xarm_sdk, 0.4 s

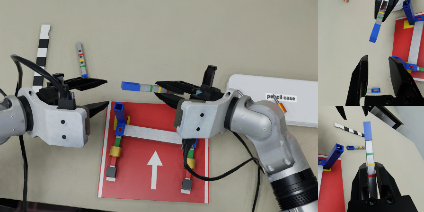R 327 21 145, 23 93 -29, 79 0 62, 10. L 291 110 161, 59 -65 -48, -75 -24 -61, 30. Camera 99 -29 689, 34 8 -94, 23 -97 0
right.set_servo_cartesian([327.3, 21.1, 144.6, 114.9, -47.1, 147.6])
right.set_gripper_position(103)
left.set_servo_cartesian([291.4, 109.7, 160.7, -127.9, -39.1, -111.2])
left.set_gripper_position(309)

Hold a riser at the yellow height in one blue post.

right.set_servo_cartesian([339.8, 9.2, 162.2, 92.8, -57.4, 156.1])
right.set_gripper_position(0)
left.set_servo_cartesian([310.6, 99.7, 175.2, -133.0, -57.4, -103.9])
left.set_gripper_position(323)
